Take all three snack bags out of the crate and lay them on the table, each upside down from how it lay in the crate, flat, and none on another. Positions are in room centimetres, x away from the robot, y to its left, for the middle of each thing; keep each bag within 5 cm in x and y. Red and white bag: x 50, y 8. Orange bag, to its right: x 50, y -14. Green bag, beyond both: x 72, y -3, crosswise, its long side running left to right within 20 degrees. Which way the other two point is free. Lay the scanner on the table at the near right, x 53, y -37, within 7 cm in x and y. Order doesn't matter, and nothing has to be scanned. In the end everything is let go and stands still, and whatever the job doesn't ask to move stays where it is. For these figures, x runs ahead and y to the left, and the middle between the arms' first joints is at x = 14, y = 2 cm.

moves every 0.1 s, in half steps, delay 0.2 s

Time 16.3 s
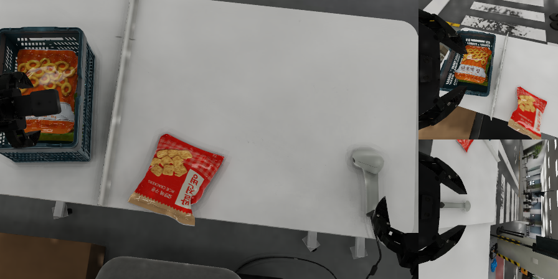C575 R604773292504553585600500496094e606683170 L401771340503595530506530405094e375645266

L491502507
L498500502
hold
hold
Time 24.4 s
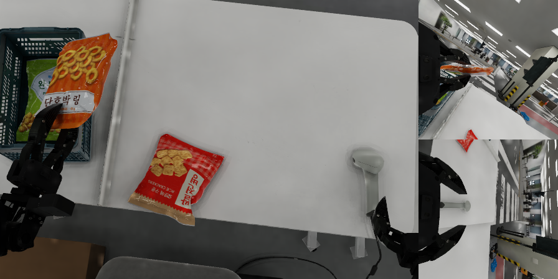C575 R604773292504553585600500496094e606683170 L430744329530514594557577471034e360669243

L602508459469508445490
L600508459467508446490
L594514460465508448490
L592518462463508448490
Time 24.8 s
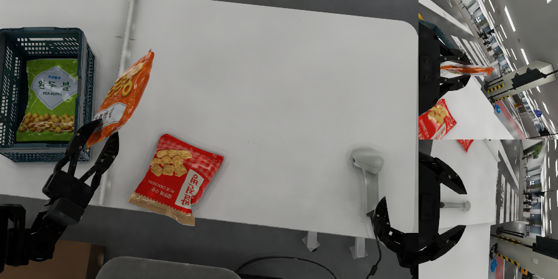C575 R604773292504553585600500496094e606683170 L451745320542518589579540454034e365673254

L590522463461508448490
L590524463462506450490
L592528462460504451490
L596530460460502451490
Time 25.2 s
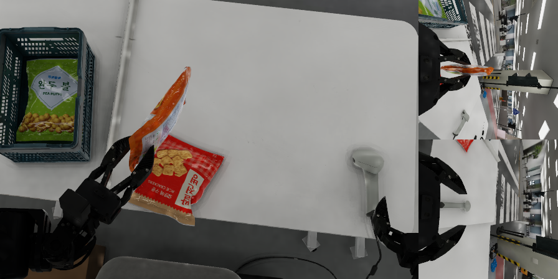C575 R604773292504553585600500496094e606683170 L472749312556524580583489445033e375684263

L598534458460498453490
L602538457460496453490
L602540457460492457490
L600544457459488463490
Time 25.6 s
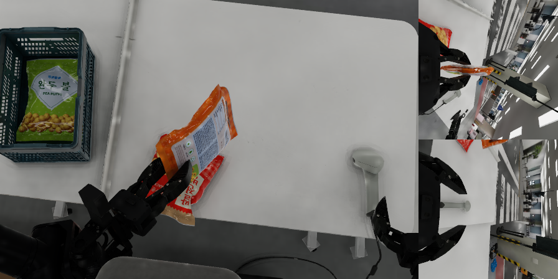C575 R604773292504553585600500496094e606683170 L492757304564526573572446456033e388699267

L598548458457486465490
L596552458456486467490
L592558460454486467490
L590558463452486468490e547566440
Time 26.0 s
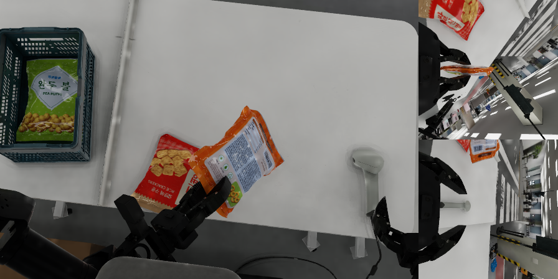C575 R604773292504553585600500496094e606683170 L511768295564533569558420484033e403715264

L581566468452484472490e538560431
L573572475454484473490
L549570490468486482490
L525564503480490488490
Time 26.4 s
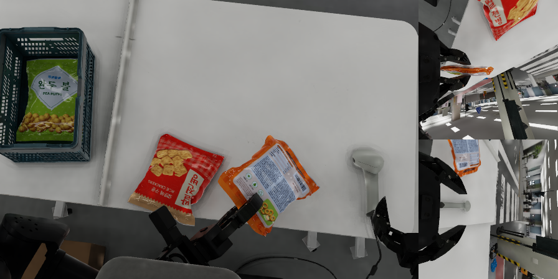C575 R604773292504553585600500496094e606683170 L528784287566543562541411519033e413727253

L509560511487492494490
L506556513490494497490
L506536513
L502526514
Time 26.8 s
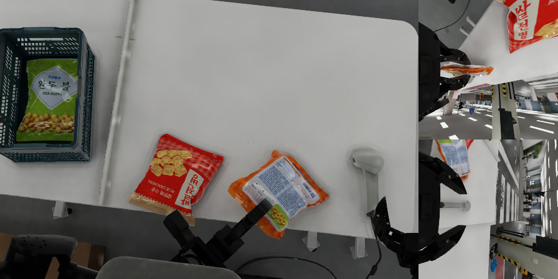C575 R604773292504553585600500496094e606683170 L532796287565546560534411531033e417731246

L497520506
L494514503
L492518499497498504521
L492524499497498504521
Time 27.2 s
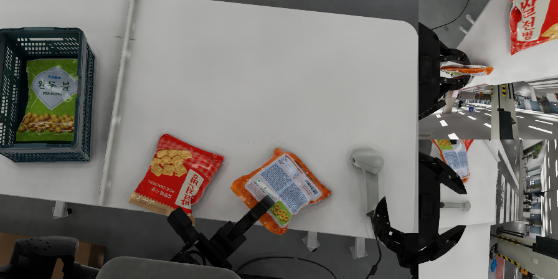C575 R604773292504553585600500496094e606683170 L533798289565545561533411530033e419732245

L492536497498498502535
L498532498500500500525
L496538499498500500525
L496536502500500500516
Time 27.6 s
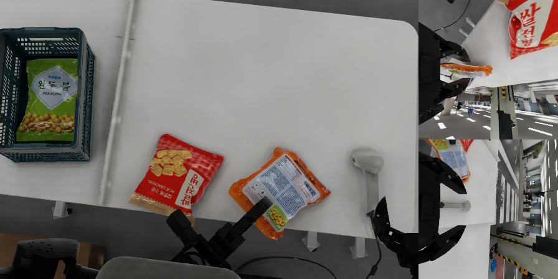C575 R604773292504553585600500496094e606683170 L532803288564547561534412532058e420733244

L498522502500498500509
L498508502
L500498504
L500498504
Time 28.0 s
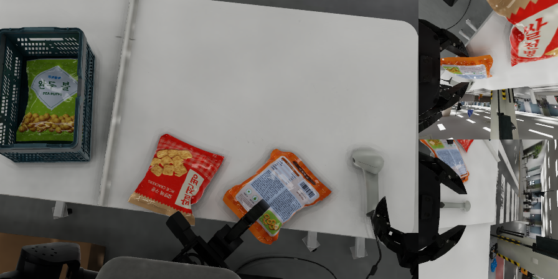C575 R604773292504553585600500496094e606683170 L532809288564547561534412532078e421734242

L500498504
L500498504
L499498504
L499498504
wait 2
L491500495
L482498486
L468488466502502502505
L457476449502504504505
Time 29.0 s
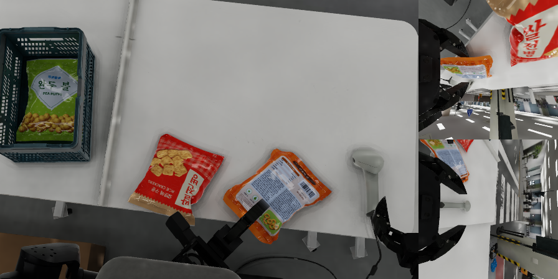C575 R604773292504553585600500496094e606683170 L530808288564547561534412533078e419733242

L461442448504512518515
L471408457510518529513
L462394489518524534510
L440412503520530544506
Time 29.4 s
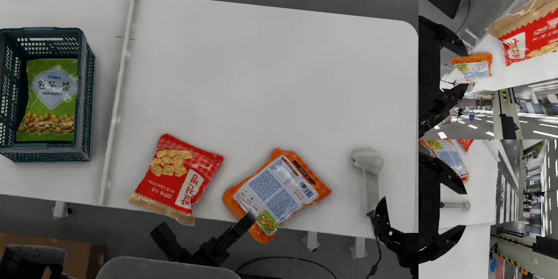C575 R604773292504553585600500496094e606683170 L522800280561551560544415528086e412730245

L419426530524532547500
L416430541526532547500e445396591
L409444549524530547500e434390569
L410446551524530545500
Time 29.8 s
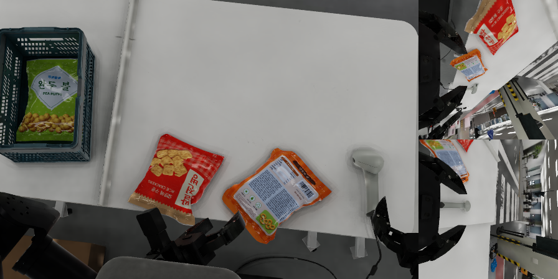C575 R604773292504553585600500496094e606683170 L507781284554562557575434501094e404712267

L406450556525530543500
L406454556524528543500
L400462559522528544500
L401464561521530542500
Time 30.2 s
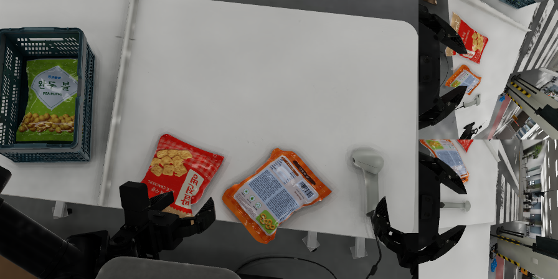C575 R604773292504553585600500496094e606683170 L491773292546569556589459477094e392691276

L397470563521530542500
L397474563519530540500
L393484564517530536500
L391490562515530536500e458420453
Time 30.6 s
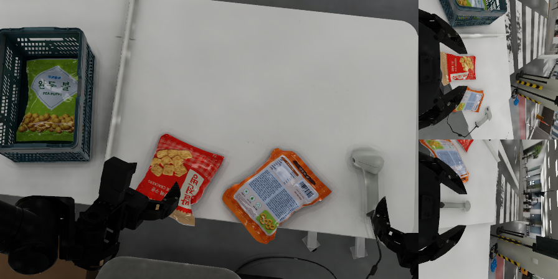C575 R604773292504553585600500496094e606683170 L469767305537574557587495451094e380665273

L385496563513530537500e468430456
L389496564508530535500
L385500565505530538500
L387500564501532538500
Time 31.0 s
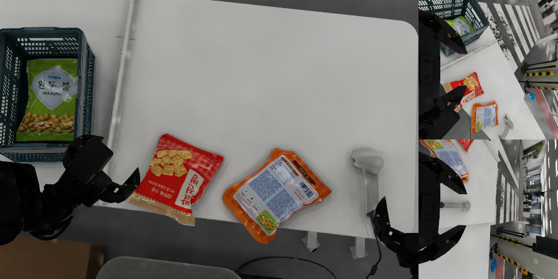C575 R604773292504553585600500496094e606683170 L451767314533577554573516433094e375650267

L385502563497532539500
L385504563497532541500e525458507
L387508560493534541500e530472516
L388512558489534540500
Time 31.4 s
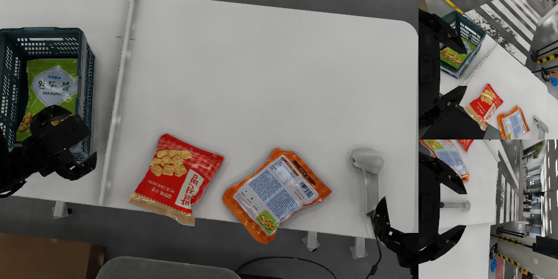C575 R604773292504553585600500496094e606683170 L427768326522587545544532416094e380637267

L389514560487534540500
L388522554485534542500
L413520543488526532500
L439516530491516521500
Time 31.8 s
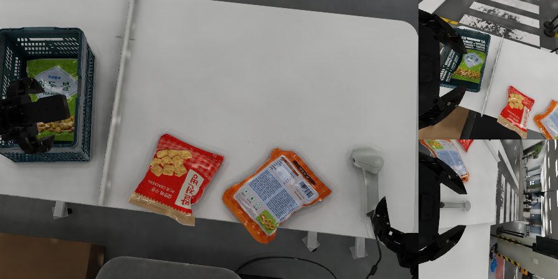C575 R604773292504553585600500496094e606683170 L409770336509594533514532406094e386634272

L467510512495508511500
L487504506
L494502499
L494502499
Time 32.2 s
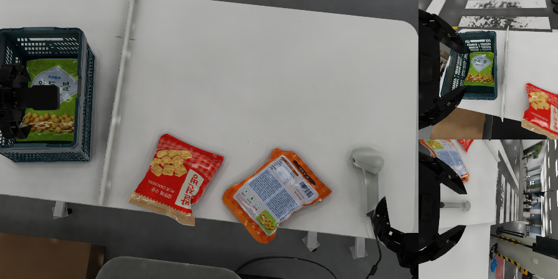C575 R604773292504553585600500496094e606683170 L399773341500596528500528404094e392636277

L496502499
L496502499
L496500499
L496500499
L496500499
L494500499
L494500499
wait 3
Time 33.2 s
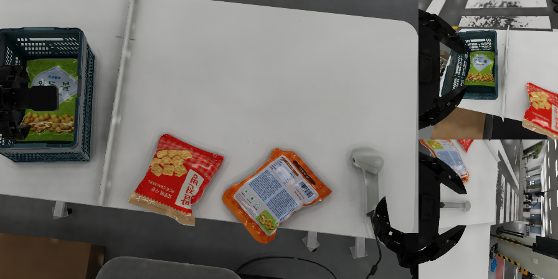C575 R604773292504553585600500496094e606683170 L399773341500596527500527404094e392638278

L501518506496500500500
L503536512490500499500
L506558515486500500500
L506568517486500500500
L508576513484500500500
L505576507486500500500
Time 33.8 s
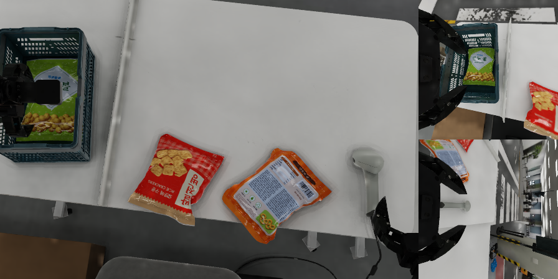C575 R604773292504553585600500496094e606683170 L399783343500598518500518402094e395646282

L504576501490500499500
L501578496490500501500
L504550498494500501500
L505550495496500499500
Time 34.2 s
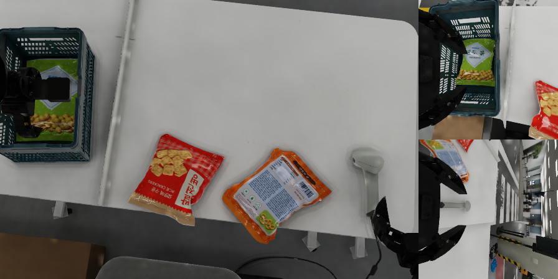C575 R604773292504553585600500496094e606683170 L399797344500600509500509400094e400660286

L503562494494500499500
L502568488494500501500
L503548492
L503532496
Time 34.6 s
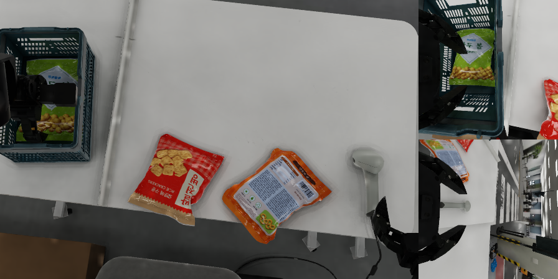C575 R604773292504553585600500496094e606683170 L399808342499600506500506400094e402671287

L504528498
L505530495
L504524501504500498500
L505516509508500499500
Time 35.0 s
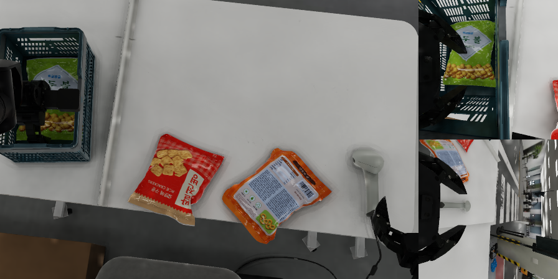C575 R604773292504553585600500496094e606683170 L399813342499600506500506400094e404677287

L506510515510500499500
L506510513508500499500
L506510515510500499500
L504510518510500499500
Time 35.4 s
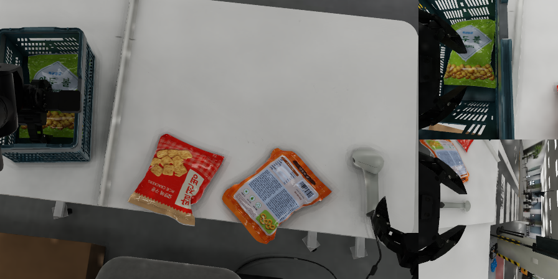C575 R604773292504553585600500496094e606683170 L399815346500599513500513401094e404680286

L504496503
L504482498504500500500
L502484482
L498492468
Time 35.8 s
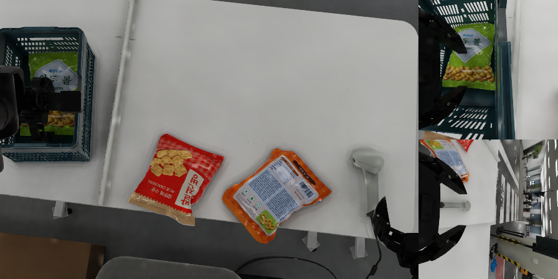C575 R604773292504553585600500496094e606683170 L400814348500598518500518402094e403679286

L500504466502500500500e477484493
L501510474504500500500e479494493
L507516491508498499500
L506522501512500499500
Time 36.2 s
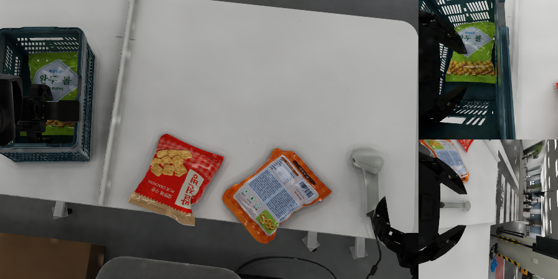C575 R604773292504553585600500496094e606683170 L399814343500598520499520402094e400675286

L502520502514500500500
L502514502512498501500
L502512500512500499500
L502510502512500499500
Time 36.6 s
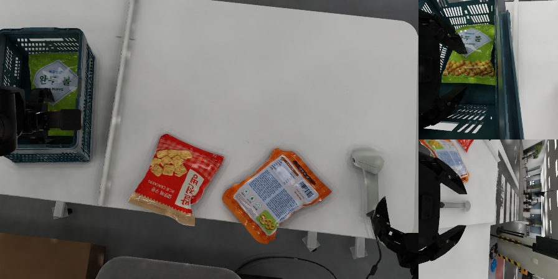C575 R604773292504553585600500496094e606683170 L399817345499595531500531405094e399677285

L502508502510500499500
L502506502510500501500
L503502506508498499500
L503500510504498500500
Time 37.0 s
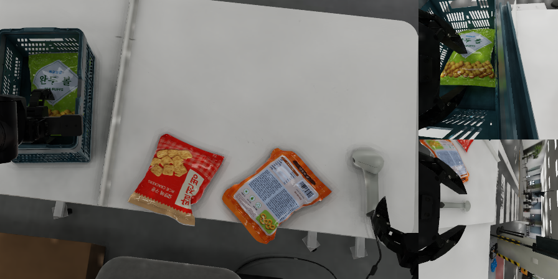C575 R604773292504553585600500496094e606683170 L399817347500592540500540408094e398678284

L503496512
L501492512
L501482512498500498500
L502472514496500499500
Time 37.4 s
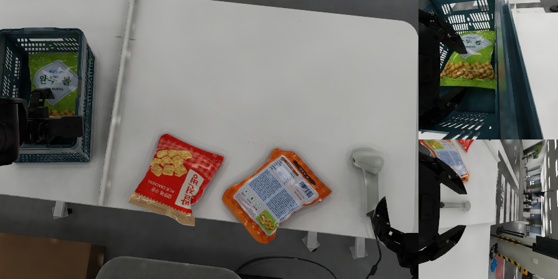C575 R604773292504553585600500496094e606683170 L399817348500591540500540409094e398677284

L500460516
L500458514496500500500
L500452516502500502500
L499446522512500501500
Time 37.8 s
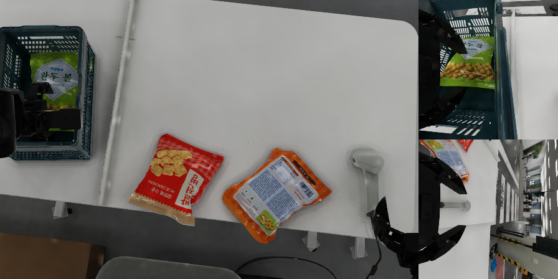C575 R604773292504553585600500496094e606683170 L400812349500593538500538407094e397674285

L500450518520500500500
L498454518526500501500
L502458516528500501500
L500458518528500499500e472488483
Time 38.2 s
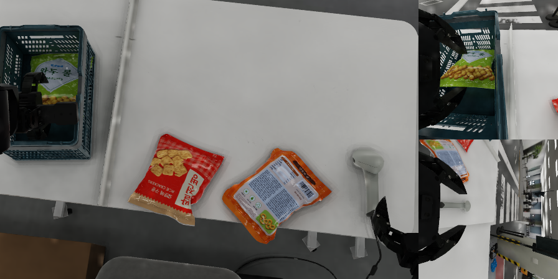C575 R604773292504553585600500496094e606683170 L399802354500588548500548412094e395666284

L500458520528500499500e474494483
L503456526530498498500
L507472523524500499483
L504488520520500500483
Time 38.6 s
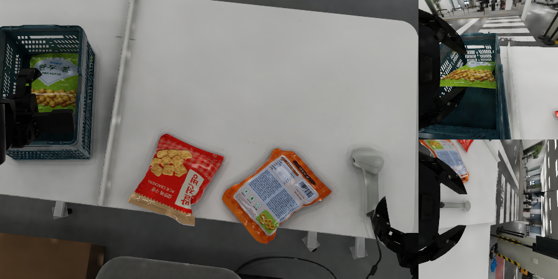C575 R604773292504553585600500496094e606683170 L399793358500576565500565424094e390664281

L502508502512500501464
L501522488506500499470
L499516490502500500460
L500506498500500500460
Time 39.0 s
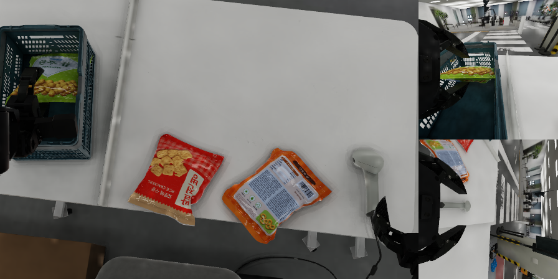C575 R604773292504553585600500496094e606683170 L400792360500567574500574433064e389666281

L500498504500500500460
L500498504502500500460
L500498504502500500460
L500498504502500500460
